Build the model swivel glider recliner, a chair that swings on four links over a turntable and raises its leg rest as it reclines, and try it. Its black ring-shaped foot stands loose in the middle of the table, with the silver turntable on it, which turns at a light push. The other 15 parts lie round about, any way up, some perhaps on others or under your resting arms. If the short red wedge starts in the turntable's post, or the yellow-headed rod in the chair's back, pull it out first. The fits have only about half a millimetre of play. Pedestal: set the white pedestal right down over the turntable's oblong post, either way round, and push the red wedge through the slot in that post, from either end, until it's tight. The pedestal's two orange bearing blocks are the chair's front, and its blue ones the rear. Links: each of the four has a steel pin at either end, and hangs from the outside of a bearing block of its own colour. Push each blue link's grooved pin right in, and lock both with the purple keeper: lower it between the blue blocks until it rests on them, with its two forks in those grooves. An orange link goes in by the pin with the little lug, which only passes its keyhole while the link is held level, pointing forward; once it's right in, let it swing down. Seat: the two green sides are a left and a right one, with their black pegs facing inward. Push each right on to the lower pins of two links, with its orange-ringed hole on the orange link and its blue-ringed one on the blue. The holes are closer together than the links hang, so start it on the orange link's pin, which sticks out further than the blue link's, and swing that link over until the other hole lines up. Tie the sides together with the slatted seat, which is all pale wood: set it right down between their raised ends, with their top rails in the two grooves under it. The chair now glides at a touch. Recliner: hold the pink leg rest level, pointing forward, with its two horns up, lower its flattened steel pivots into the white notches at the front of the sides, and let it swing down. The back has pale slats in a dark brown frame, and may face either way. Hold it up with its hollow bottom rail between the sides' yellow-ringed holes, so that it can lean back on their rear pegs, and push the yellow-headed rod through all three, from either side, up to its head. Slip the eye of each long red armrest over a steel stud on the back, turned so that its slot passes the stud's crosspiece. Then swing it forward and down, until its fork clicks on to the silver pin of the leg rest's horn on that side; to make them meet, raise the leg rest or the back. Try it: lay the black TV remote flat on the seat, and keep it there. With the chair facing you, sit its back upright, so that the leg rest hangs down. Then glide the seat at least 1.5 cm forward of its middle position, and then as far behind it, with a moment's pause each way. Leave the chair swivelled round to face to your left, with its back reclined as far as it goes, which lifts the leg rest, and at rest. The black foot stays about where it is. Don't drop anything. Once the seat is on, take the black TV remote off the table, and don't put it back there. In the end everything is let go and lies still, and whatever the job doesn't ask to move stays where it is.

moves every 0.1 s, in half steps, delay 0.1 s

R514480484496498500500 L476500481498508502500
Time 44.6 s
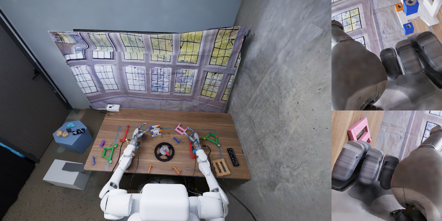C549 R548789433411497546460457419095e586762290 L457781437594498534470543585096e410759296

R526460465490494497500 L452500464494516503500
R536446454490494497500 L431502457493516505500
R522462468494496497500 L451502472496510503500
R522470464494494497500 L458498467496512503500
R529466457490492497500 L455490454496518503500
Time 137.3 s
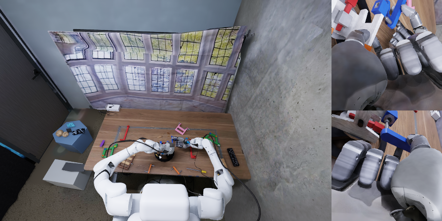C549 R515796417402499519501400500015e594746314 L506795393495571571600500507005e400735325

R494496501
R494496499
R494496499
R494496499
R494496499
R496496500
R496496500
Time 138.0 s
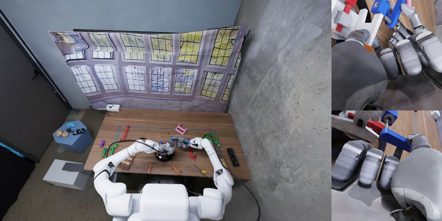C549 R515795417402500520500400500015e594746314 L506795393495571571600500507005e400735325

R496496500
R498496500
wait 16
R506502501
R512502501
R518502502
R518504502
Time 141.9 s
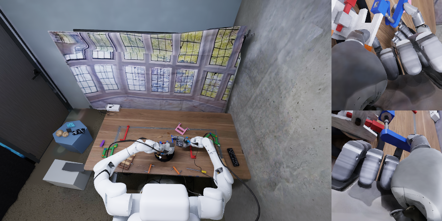C549 R516795418402499517501400500015e594744316 L506795393495571571600500507005e400735325

R490500497
R490500497
R486500496
R484500496
R487500494
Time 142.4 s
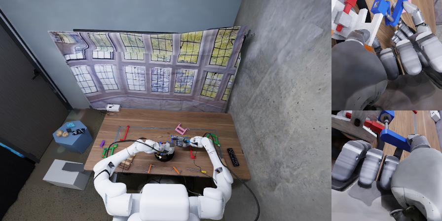C549 R514795418401499517501400500015e593744317 L506795393495571571600500507005e400735325

R492500497
R492500497
R492500497
R492500497
R494500497
R494500497
R494500497
R496500498
hold
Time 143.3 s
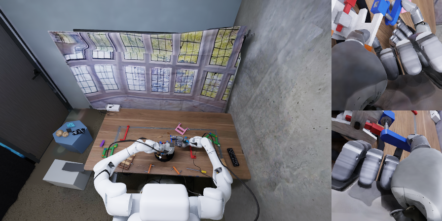C549 R513795418401499517501400500015e593745317 L506795393495571571600500507005e400735325

R504500500
R504500500
R504500500
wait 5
R492500499
R484500498
R478500497
R478500497
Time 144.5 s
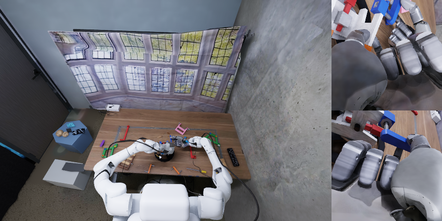C549 R512795418401499517501400500015e592745317 L506795393495571571600500507005e400735325

R482500498
R482500498
R480500498
R480500498498502500490
R486500498
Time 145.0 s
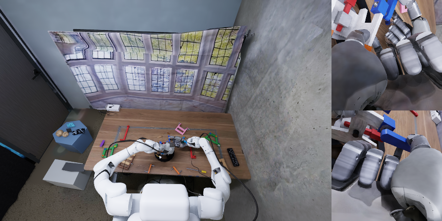C549 R508795417402500518501400501015e590746317 L506795393495571571600500507005e400735325

R492500499
hold
hold
hold
hold
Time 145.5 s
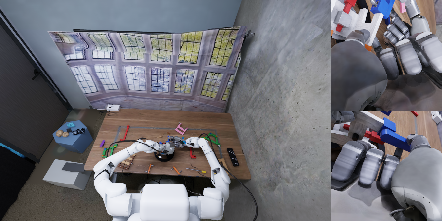C549 R507795417402500518501400501015e590747317 L506795393495571571600500507005e400735325

hold
R500500500500500500529
R500500500500500500529
R501506510500500500522
R502510520
R502508518
R502502518
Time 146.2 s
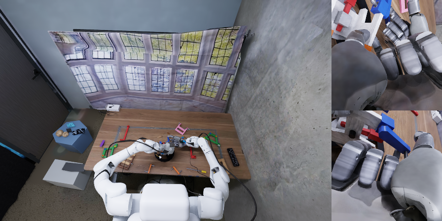C549 R507796419402499518501400501039e588746319 L506795393495571571600500507005e400735325

R502502520
R504502521
R503500512
R503500512
R500500514
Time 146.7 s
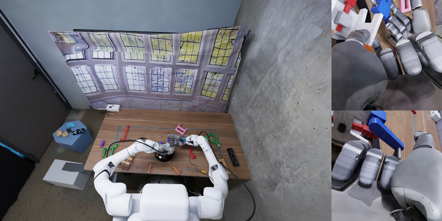C549 R507796423402499518501400501039e587745322 L506795393495571571600500507005e400735325

R502500516
R502498514
R503500508
R502500504
hold
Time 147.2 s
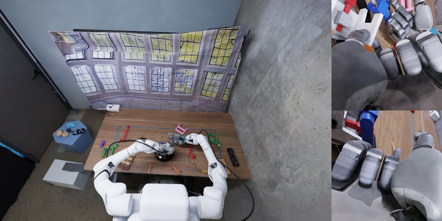C549 R507796426402499518501400501039e586743324 L506795393495571571600500507005e400735325

hold
hold
hold
hold
hold
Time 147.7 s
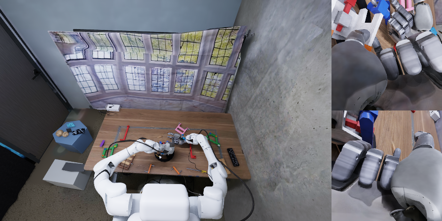C549 R507796426402499518501400501039e586743324 L506795393495571571600500507005e400735325

hold
hold
hold
hold
hold
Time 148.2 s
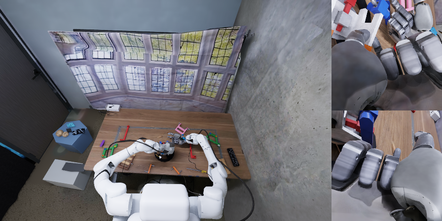C549 R507796426402499518501400501039e586743324 L506795393495571571600500507005e400735325

hold
hold
hold
hold
hold
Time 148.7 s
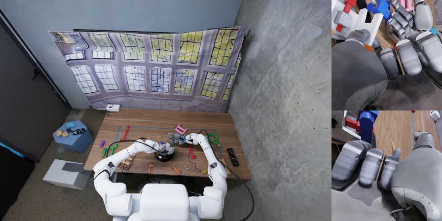C549 R507796426402499518501400501039e586743324 L506795393495571571600500507005e400735325

hold
hold
hold
hold
hold
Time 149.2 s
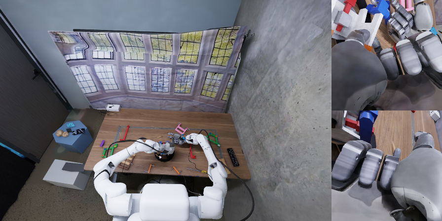C549 R507796426402499518501400501039e586743324 L506795393495571571600500507005e400735325

hold
hold
hold
hold
hold
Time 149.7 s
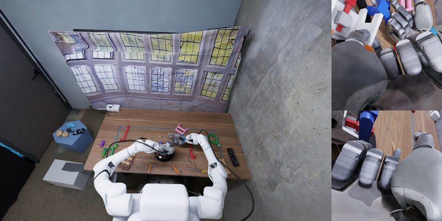C549 R507796426402499518501400501039e586743324 L506795393495571571600500507005e400735325

hold
hold
hold
hold
hold
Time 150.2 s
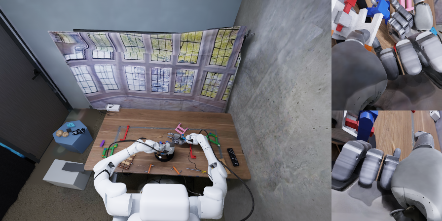C549 R507796426402499518501400501039e586743324 L506795393495571571600500507005e400735325

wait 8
L500500500500500500528
L500500500500500500528
L500500500500500500519
hold
hold
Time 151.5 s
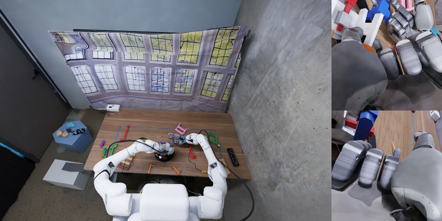C549 R507796426402499518501400501040e586743324 L506795393495571571600500507028e400735325

hold
hold
R528490505 L500498500500500500470
R555480513 L500498500500500500470
R554484517 L500498500500500500494
R561462499507508505500 L502470486500500500528
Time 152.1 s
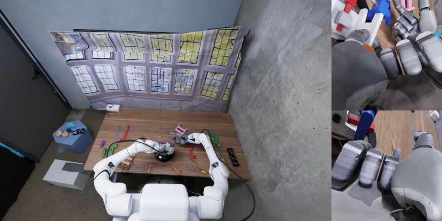C549 R514794427402500518501400501040e590742321 L506795393495571571600500507005e401734325

R569442476511512509500 L501440472500500500528
R587438460517520512500 L523410493497492494521
R583438449518522514500 L538404521493484491506
R569454444517518510500 L554430541491482489500
R560468449517514506500 L557462549491482487500
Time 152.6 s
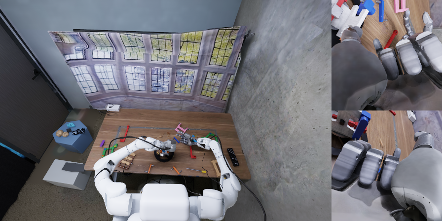C549 R530780420405487529510401488040e603744305 L509781391492574566599498515030e402733328

R554468454517512506500 L554484551487480488500
R536484468510508503500 L539490529491488493500
R538488468510508499500 L539500531493486493500
R547480463516508500500 L542514539491482493500
R560478457518508498500 L547524546489478495500
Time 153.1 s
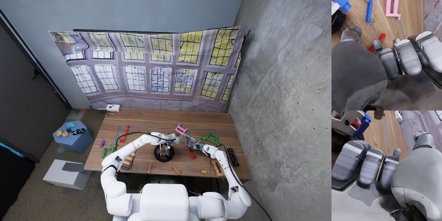C549 R542772411409479535511404473040e611742285 L520780403487581557594493532031e414734334

R540490469510506499500 L535512526492486497500
R540490469512502497500 L533518526492486497500
R549482462517500494500 L534528538492480497500
R564480457519502492500 L537540547490476499500
R540488472513502495500 L531522524494486499500
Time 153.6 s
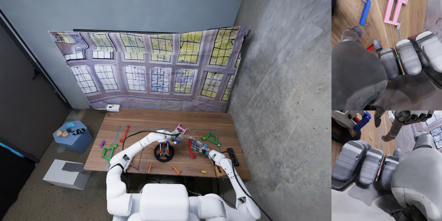C549 R554767402409477534507409459040e615738271 L526787413479585547587494549031e425737337

R540492471511498493500 L523530523496488502500
R547484463515494490500 L521546531496482502500
R561482461520496488500 L520560537494478503500
R544490473513498491500 L520538520496486502500
R541494475509494491500 L514542516498492502500
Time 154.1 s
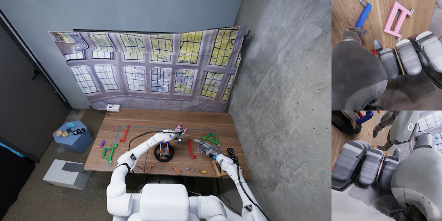C549 R563764395406480528503414449040e617734263 L529797420471587541580498560031e435738339

R546488469511490489500 L510554521500492500500
R558486469516490486500 L503572523498490502500
R541492477511494491500 L505550511498492502500
R544496473509488489500 L504538502
R553496464512480483500 L503536504
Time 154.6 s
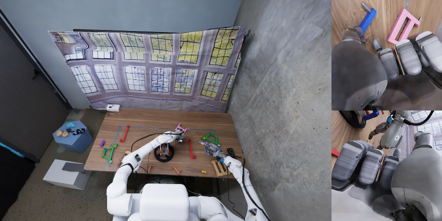C549 R573762387402486517501420440040e619730258 L530809424467587538575500566031e442739338

R551496476510486485500 L500534504
R547500477510486487500 L500516500
R542504473510482487500 L506500499
R545506477508486487500 L506498499
R528502487505492493500 L506498499
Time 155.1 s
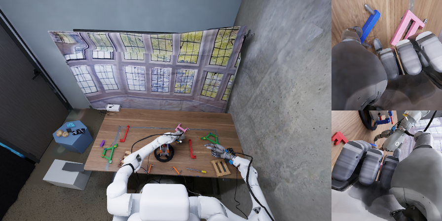C549 R584762380400498500502425434040e621725260 L529814425467587537575500566031e444739338

R521502490503492494500 L506498499
R519500490505490493500 L506498499
R521502490505492493500
R517502492503494494500
R513502491503494494500
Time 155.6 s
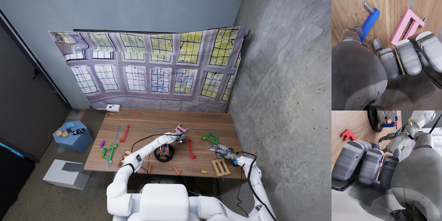C549 R589763377400504493502427431040e622724262 L530813425467587538575500566031e444739338

R513500493503494494500
R513502493502494496500
R513502493502494496500
R508502497
Re496512502
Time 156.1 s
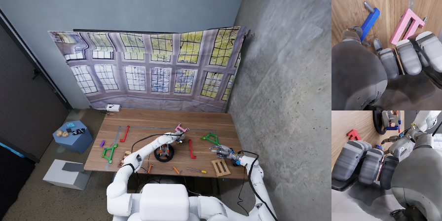C549 R592764374401507488503428430040e622723264 L530813425467587538575500566031e444739338

Re496512500
R500494502
R498494502
R498496500
hold
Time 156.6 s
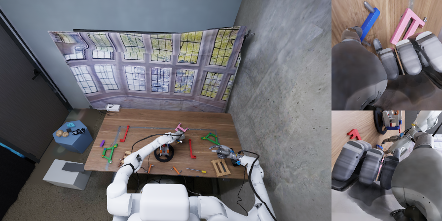C549 R592764375401508487503429430040e622724264 L530813425467587538575500566031e444739338

hold
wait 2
L491510507500504498500
L486518512500506496500
L478518514
L480514514
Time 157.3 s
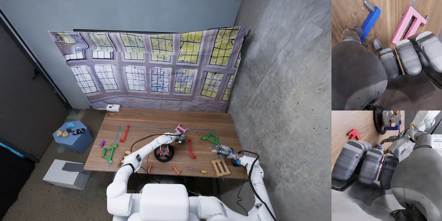C549 R592764374401508488503429430040e622724264 L529816426470587539577498564031e444739338

L487512510500500500500
L489514511
L493512509
L495508505
L495508505
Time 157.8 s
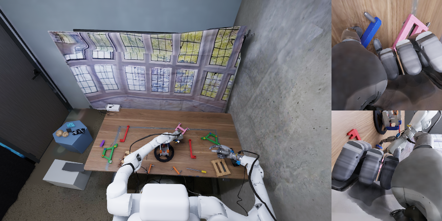C549 R592764374401508488503429430040e622724264 L527819428470587539577498564031e444738339

L495510505
L495506505
hold
L500498502500500498467
L500498502500500498467
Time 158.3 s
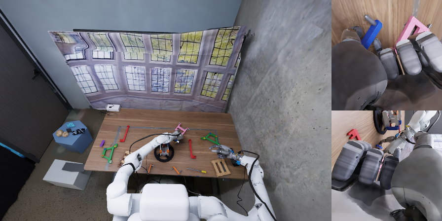C549 R592764374401508488503429430040e622724264 L527820428471587539577498564019e445738339

L498500502500500500492
L496500502500500500495
L498500502500500500495
L498500502500500500495
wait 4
L500484500
L500470500
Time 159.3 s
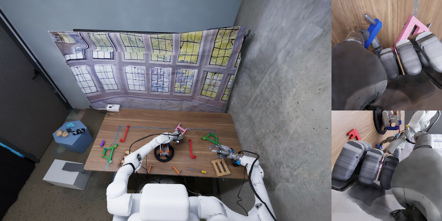C549 R592764374401508488503429430040e622724264 L526820428471587539577498564007e444738339

L502444502
L502426502
L503446504
L503476504
hold
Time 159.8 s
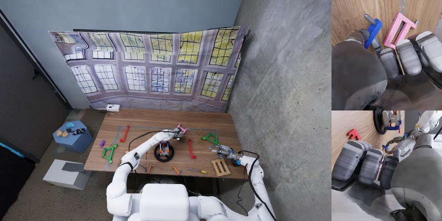C549 R592764374401508488503429430040e622724264 L526809429471587539577497564007e440736340

hold
hold
R486490500511492495490 L475490509506512501495
R471478503520486488490 L449480520512524501495
R471476503517486490500 L440480527514518504495
R471476503517486492500 L435480522512516503495
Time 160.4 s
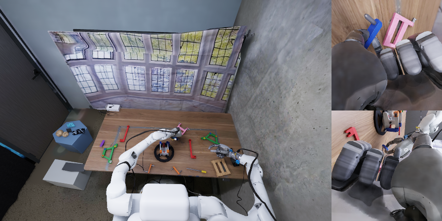C549 R588761374403514482504435424032e622724265 L520806431475585547583494555007e434734341

R467474504522484488500 L435480508510524501495
R466474502522486488500 L430482510510522503495
R468474502519486490500 L423482507507518505495
R470474502519486490500 L426482493503520504495
R467476504522484488500 L423484491502520504495
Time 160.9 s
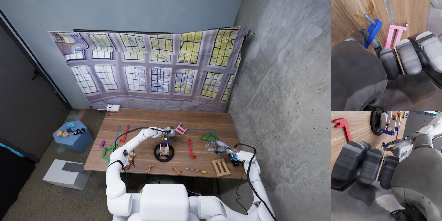C549 R581756375407526475508448415032e622724267 L506802430485582555593492537007e421729341

R465478504522484488500 L421484489502518502495
R466480502522484488500e496510514 L422484481500516502495
R468480502522484488500e496512514 L424486477498516504495
R465480504521486490500 L427486473496514503495
R465482504522486488500 L429484471494512501495
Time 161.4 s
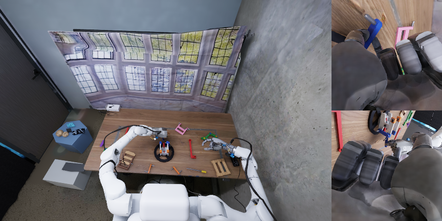C549 R574752375413540469514461409032e622725270 L490799425492583556597494523007e409724339

R466486502522484488500 L429486469494512501495
R466488502522484488500 L431486468494510501495
R466492502522484488500 L434484464494508499495
R466492502519484490500 L436484462492508499495
R461494503524482487500 L465488470492506501495
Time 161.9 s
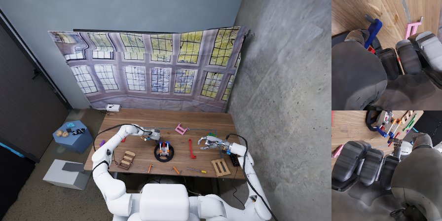C549 R566750376422553467523476406032e621726274 L475795416498586551599494514007e400718336

R455496505528480483500 L498490480494506501495
R449498502530478483500e490518533 L515492490
R449498502532476484500e488522535 L511496495
R449496504532476486500 L506498501
R449496504532476486500
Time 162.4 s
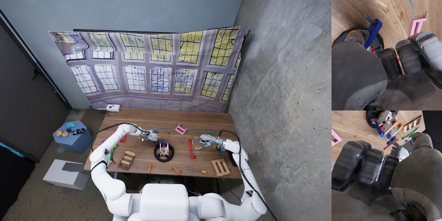C549 R555750376437572470538494407032e620729280 L473794412499588548599495511007e398716335

R449500504530478485500
R447500504530478485500
R447500504532476484500
R449502502532476484500
R449502502530478485500
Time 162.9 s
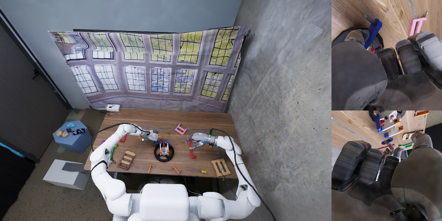C549 R543752377455588482557512419032e617733290 L474794412500588548599495510007e399716335

R449502502530478485500
R447504502532476486500
R447504502532476484500
R447506502530476483500
R447506502530476485500
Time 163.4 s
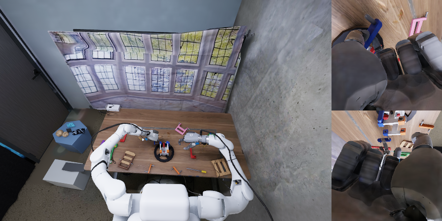C549 R532755378470595498572521434032e612737297 L474794412500588548599495510007e399716335

R447508502530476485500
R448508500530478485500
R448510500532478484500
R448514500532476484500
R448516500530476485500
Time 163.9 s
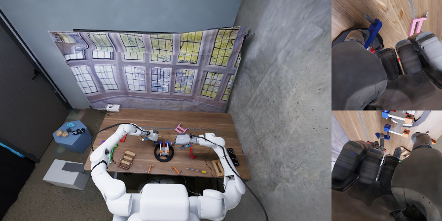C549 R519759379484596522587524457032e605741306 L474794412500588548599495510007e399716335

R448520500530476485500
R448526498530476483500e473508527
R448530498530476483500e475506523
R448536498528476483500
R446540496528476485500
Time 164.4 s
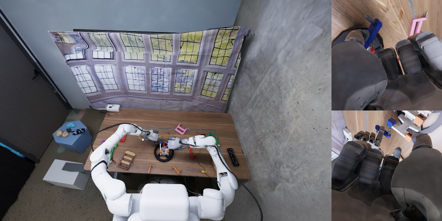C549 R507767380492589544596518481032e597745311 L474794412500588548599495510007e399716335

R446544496528476485500
R446548494528476485500e473516505
R448552494528476485500e486508502
R457548493524478485500
R465534492515484490500
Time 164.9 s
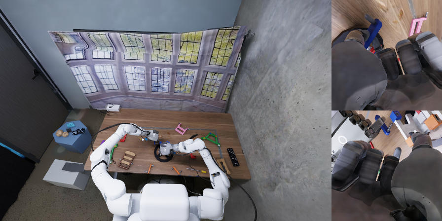C549 R497778382494578563600508500032e590750313 L474794412500588548599495510007e399716335

R472530497509488495500
R483530506506492497500e525476511
R487526507504494497500e534468516
R497524512505496495500
R493520507502496496500
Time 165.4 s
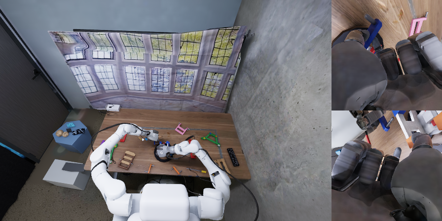C549 R492785383491573568600504509032e591748315 L474794412500588548599495510007e399716335

R497518508502498496500e519476512
R497516508e522472515
R499516506502498496500
R497516506502498496500
R500512504
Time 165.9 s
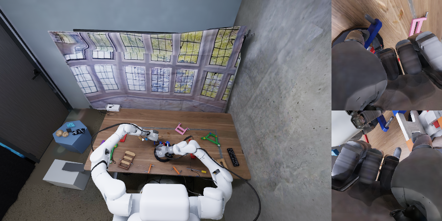C549 R490788385492571570599502510032e593744317 L474794412500588548599495510007e399716335

R502506504e509486507
Re509486507
R504504502
R504504500
R504502500
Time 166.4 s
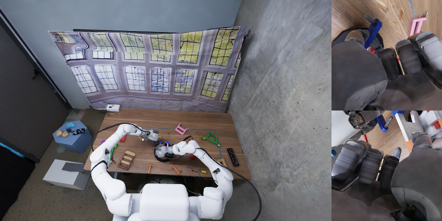C549 R490789385492571570599501511032e593743318 L474794412500588548599495510007e399716335

hold
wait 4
R497510508502502500500 L504500500502502498495
R496516514502506498500 L510502503502506496495
R494518513500506500500 L510502503502506496495
R491514509498504502500 L510502503500504496495
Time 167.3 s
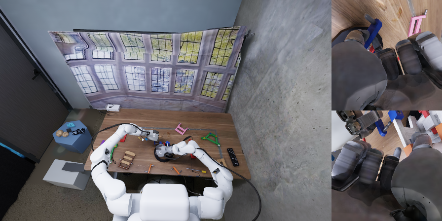C549 R490791388494570571600500508032e593743318 L475794412502587548599493508007e399716336

R495512507 L507500505
R495510507e499494506 L504502502
R495510507e501492508
R499510510
R499506508
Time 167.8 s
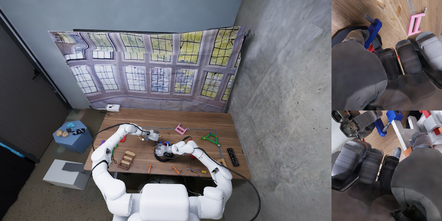C549 R489794390495571570600501507032e592743319 L476794413504587548599492507007e400716336

R500502504
hold
R496498500502500500469
R498498500502500500469
R498500500500500500495
